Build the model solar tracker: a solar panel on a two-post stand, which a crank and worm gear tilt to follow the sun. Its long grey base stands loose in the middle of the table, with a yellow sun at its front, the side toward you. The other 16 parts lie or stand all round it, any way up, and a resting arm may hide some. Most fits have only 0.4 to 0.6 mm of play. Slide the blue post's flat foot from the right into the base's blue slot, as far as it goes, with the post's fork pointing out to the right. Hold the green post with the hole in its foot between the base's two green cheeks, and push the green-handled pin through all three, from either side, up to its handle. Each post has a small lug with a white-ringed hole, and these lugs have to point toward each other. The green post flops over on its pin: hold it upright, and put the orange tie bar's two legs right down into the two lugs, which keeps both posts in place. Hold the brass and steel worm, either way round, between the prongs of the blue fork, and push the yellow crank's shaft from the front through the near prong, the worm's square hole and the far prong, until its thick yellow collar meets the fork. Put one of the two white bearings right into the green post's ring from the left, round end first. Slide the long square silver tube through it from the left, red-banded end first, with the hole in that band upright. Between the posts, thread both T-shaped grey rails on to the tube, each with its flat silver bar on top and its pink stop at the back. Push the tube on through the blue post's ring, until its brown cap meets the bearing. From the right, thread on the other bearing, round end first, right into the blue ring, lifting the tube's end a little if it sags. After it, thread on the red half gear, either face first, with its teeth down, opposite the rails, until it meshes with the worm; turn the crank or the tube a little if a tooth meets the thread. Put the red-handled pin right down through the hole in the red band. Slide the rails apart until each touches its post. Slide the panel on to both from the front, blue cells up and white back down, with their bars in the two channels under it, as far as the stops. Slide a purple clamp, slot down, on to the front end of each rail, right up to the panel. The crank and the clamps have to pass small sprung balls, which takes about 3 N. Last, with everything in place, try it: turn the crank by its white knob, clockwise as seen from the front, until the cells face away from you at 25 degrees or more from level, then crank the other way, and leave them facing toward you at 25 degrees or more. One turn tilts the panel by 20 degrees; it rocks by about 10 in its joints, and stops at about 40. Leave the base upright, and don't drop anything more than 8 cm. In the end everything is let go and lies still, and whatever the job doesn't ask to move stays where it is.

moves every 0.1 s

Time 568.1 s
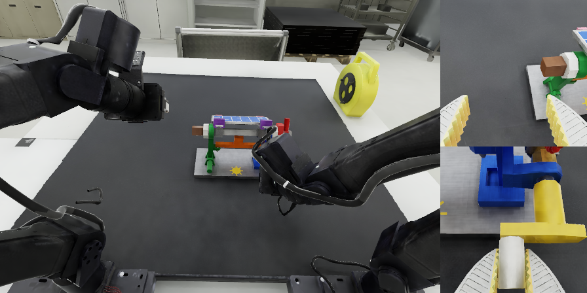C541 R540615357499565576600501500014 L469570361514563576599491489050

R510474509505503501500
R514477509504503500500
R519482509504503499500
R523486509504503499500
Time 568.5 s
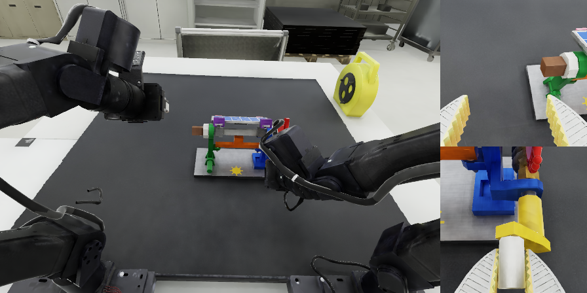C541 R543610357499564577600502499014 L469570361514563576599491489050

R525493507503503498500
R526498505502503497500
R522500505502503497500
R520503504501504497500
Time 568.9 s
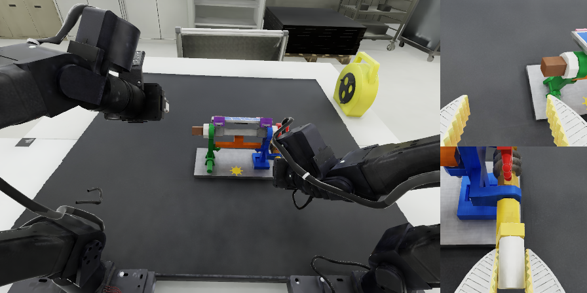C541 R547610358499563577600502499014 L469570361514563576599491489050

R518506503501503497500
R516507502500503498500
R515508501
R511506501
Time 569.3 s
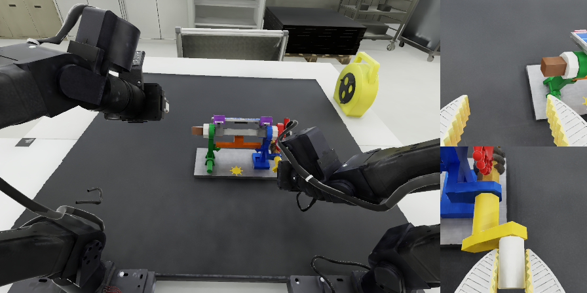C541 R551612358502563577600501498014 L469570361514563576599491489050

R506506501500500500500
R504507501500499500500
R503506501
R502503501
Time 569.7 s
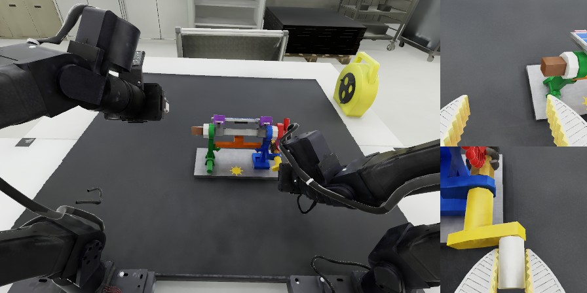C541 R552613358502563577600500497014 L469570361514563576599491489050

R502501501
R502501501
R502501501
R502501501
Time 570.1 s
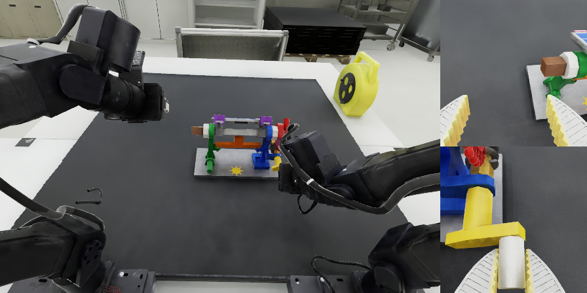C541 R552614358502563577600500497014 L469570361514563576599491489050

hold
hold
hold
hold
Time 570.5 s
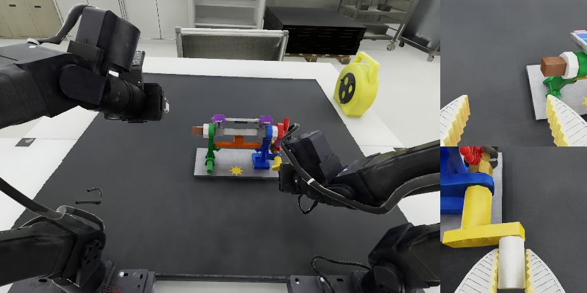C541 R552614358501564577600500498014 L469570361514563576599491489050

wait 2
R499495502501500501500
R497491504
R490485504502500502500
R483479505503499503500
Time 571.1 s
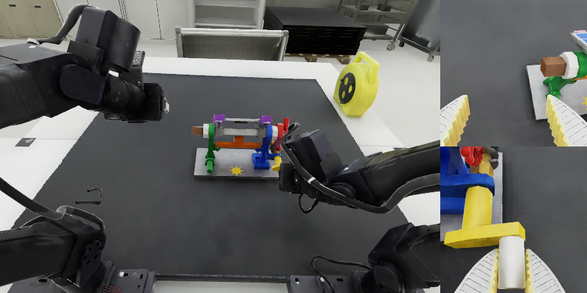C541 R552613358501564577600500498014 L469570361514563576599491489050

R477479505503499504500
R471480505503498505500
R468486504501498506500
R465491503500497506500
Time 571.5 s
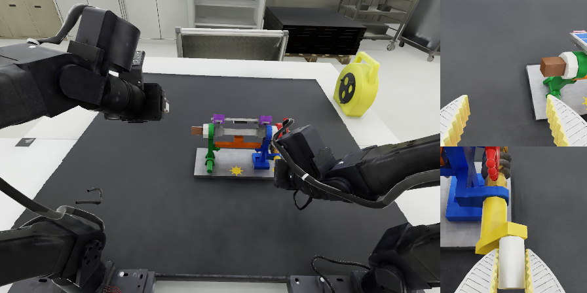C541 R549610358502563578600499498014 L469570361514563576599491489050

R464499502499496506500
R460504501498495508500
R458509500497494511500
R456515499495493513500
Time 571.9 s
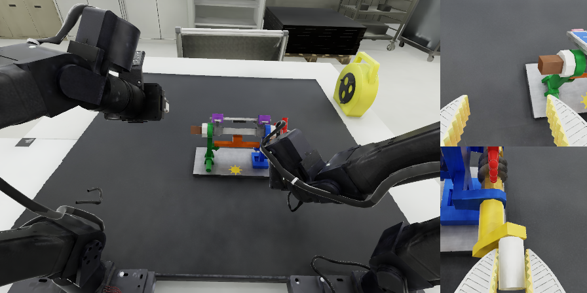C541 R548610359510559580600492494014 L469570361514563576599491489050

R461521497493492513500
R466527495491491512500
R473532492489491511500
R500500500500500500500
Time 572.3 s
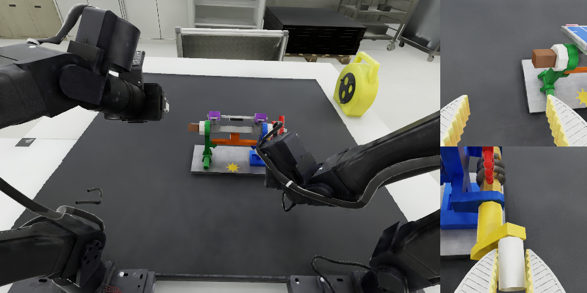C541 R546611361511554583599494491015 L469570361514563576599491489050

R500500500
R499502498
R497502498
R498502499
R496499500498499502500
R494497500497499502500
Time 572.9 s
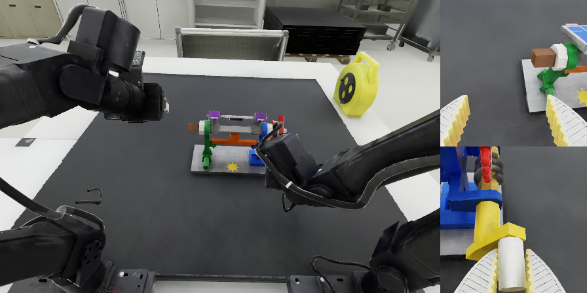C541 R547611361511554583599493491015 L469570361514563576599491489050

R492495501497498503500
R489493502498498504500
R487493502498498505500
R485493503498498505500
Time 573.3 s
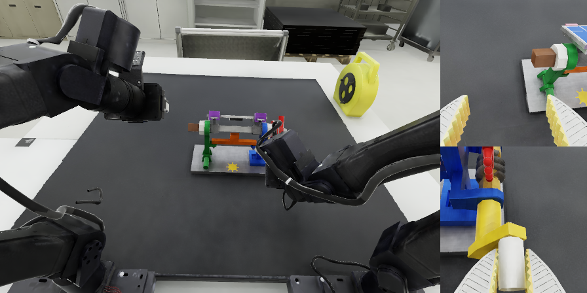C541 R546611361510557582599493492014 L469570361514563576599491489050

R483492503499498506500
R482491504499498507500
R479492503498498508500
R477493503498497508500
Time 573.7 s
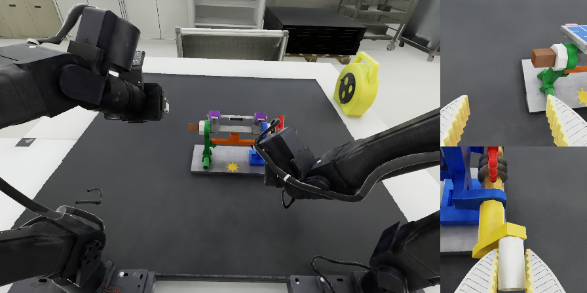C541 R546610361511558581599492493014 L469570361514563576599491489050

R474494503498496509500
R473496502497496510500
R475499501496496508500
R477501501496496507500
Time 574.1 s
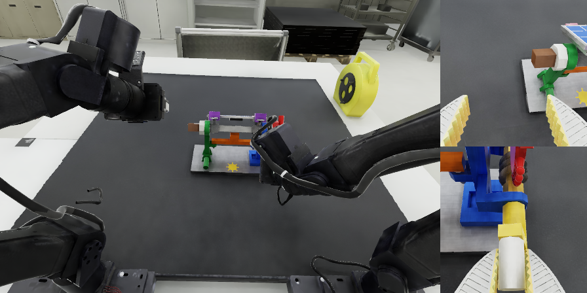C541 R542610362506560580600497495014 L469570361514563576599491489050

R479503500496496506500
R482503500496497505500
R484504499497498504500
R485505499497498504500
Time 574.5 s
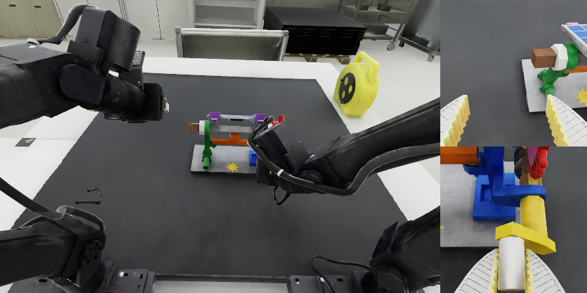C541 R539611362502563578600500498014 L469570361514563576599491489050

R486506498498498503500
R486507498498499503500
R488506498498499502500
R489506497498499502500
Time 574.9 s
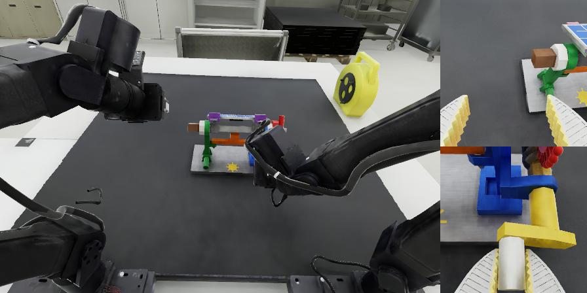C541 R537613361501564577600501498014 L469570361514563576599491489050

R490506497498499502500
R491509496498499502500
R492510496497499501500
R492511495497498501500
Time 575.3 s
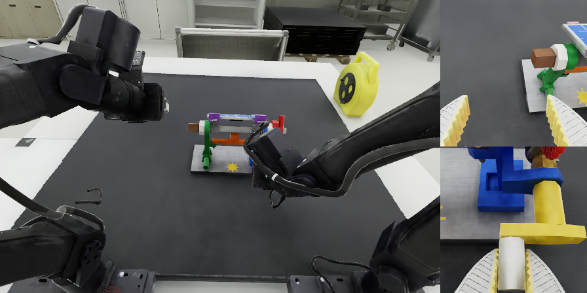C541 R537615361501564577600500498014 L469570361514563576599491489050

R494511495497498501500
R495512495497498501500
R496512495497498501500
R497514495496498501500
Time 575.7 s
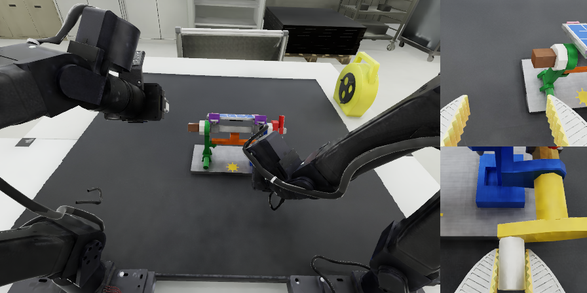C541 R537617361501565576600500498014 L469570361514563576599491489050

R497513495496498501500
R498513495496498501500
R499514495496498501500
R499515494496497500500
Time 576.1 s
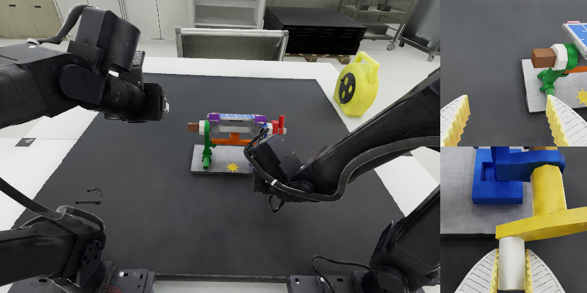C541 R538619361501565576600501498014 L469570361514563576599491489050

R500515494495497500500
R501514494495497500500
R502514494496497500500
R503514494496497500500
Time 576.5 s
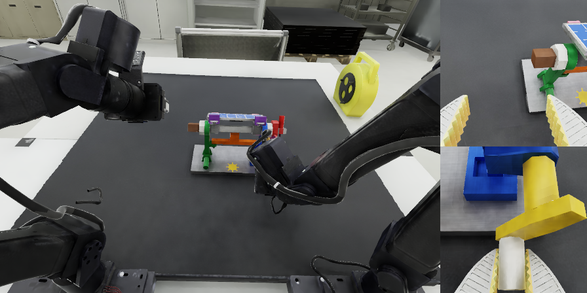C541 R539621361501564576600501498014 L469570361514563576599491489050

R503514494496497499500
R501509496497498499500
R500506497498499499500
R500503499499499500500
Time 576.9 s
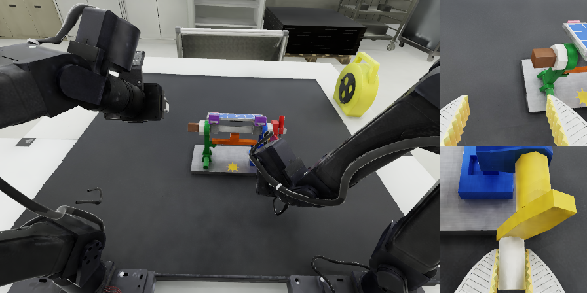C541 R540622361501564577600502498014 L469570361514563576599491489050

R500503499
R500504498
R500503498
R500503498
R500503499
R500503499
R500503499
R500503499
R499503498
R499503498
R499503499
R499503499
R499503499
R499502499
R499502499
R499502499
R502503498
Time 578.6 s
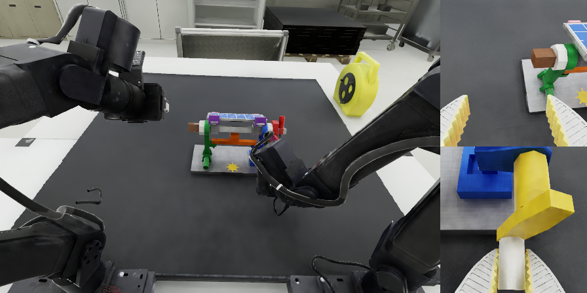C541 R540622361501564577600502498014 L469570361514563576599491489050

R504505497498499500500
R505506497
R506505496
R508504496
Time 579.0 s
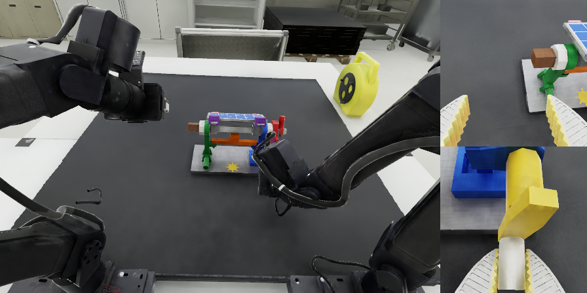C541 R541622362500564577600502498014 L469570361514563576599491489050

R510504495
R511504495498499498500
R511504495498499498500
R513503495498500498500
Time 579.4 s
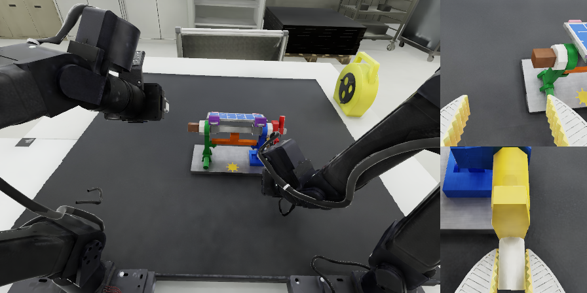C541 R543622362499565576600503499014 L469570361514563576599491489050

R514501495498500497500
R514500495499501497500
R515499496499501497500
R513499496500502497500
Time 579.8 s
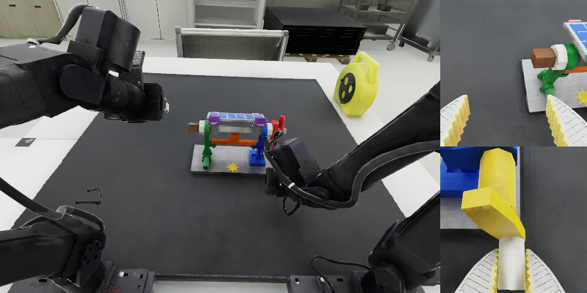C541 R545622361498565576600504499014 L469570361514563576599491489050

R513497497500502496500
R512495497501502496500
R513492498501502497500
R512491499502502497500
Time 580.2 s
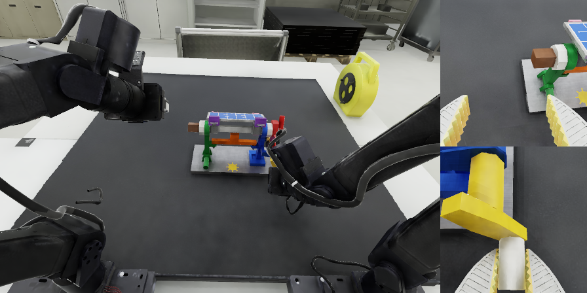C541 R547621361499566575600503499014 L469570361514563576599491489050

R511491500502502498500
R508490501502502498500
R507488502503503498500
R506486503503503498500
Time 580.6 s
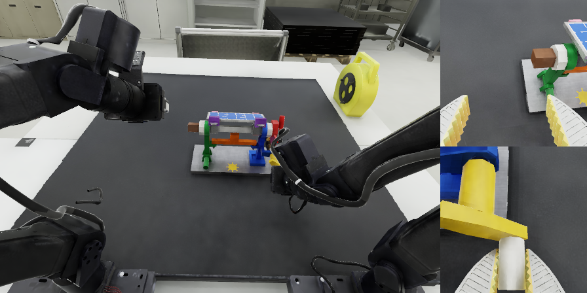C541 R548620361499566575600502499014 L469570361514563576599491489050

R505485504504503499500
R504482506505503499500
R504483507505503499500
R502481507505503499500
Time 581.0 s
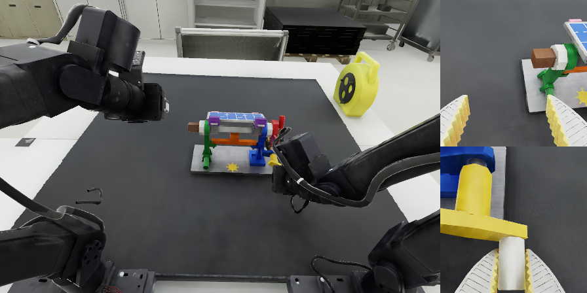C541 R549619360499567575600502499014 L469570361514563576599491489050

R500479508506503500500
R499477508506503500500
R498476508507503500500
R497474509507504501500
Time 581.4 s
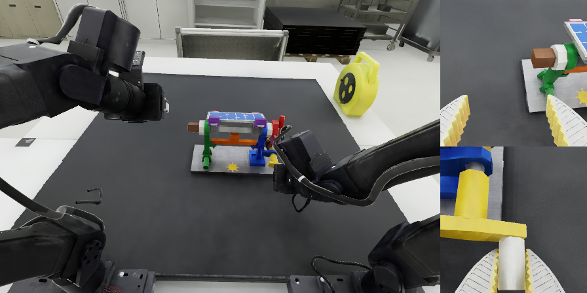C541 R549617360500567574600501499014 L469570361514563576599491489050

R497476510507504501500
R495475510508504501500
R492473510508503502500
R491471510508503502500
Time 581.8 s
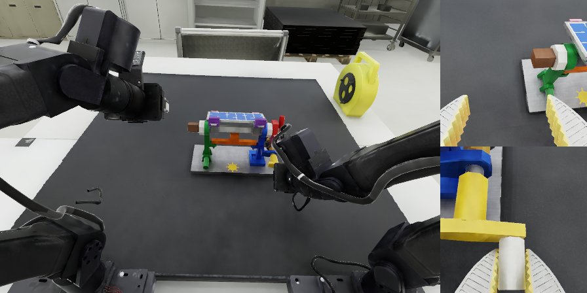C541 R549616359501568574600499499014 L469570361514563576599491489050

R489470511508503503500
R486472511508503503500
R483473511508502504500
R481474511508501504500
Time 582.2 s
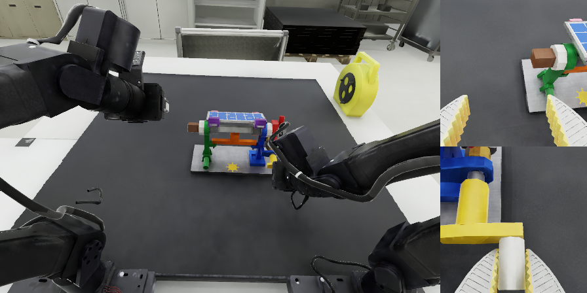C541 R549615359504567574600498497014 L469570361514563576599491489050

R481475511507501504500
R479476511506500505500
R477476511506499506500
R474477511507499506500
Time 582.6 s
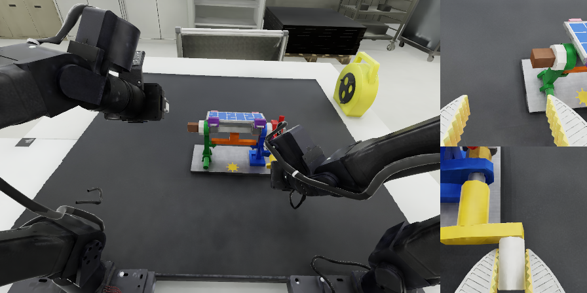C541 R548615359506567574600496496014 L469570361514563576599491489050

R471476511507498507500
R471476511506498508500
R469476511506497509500
R466477511506496510500
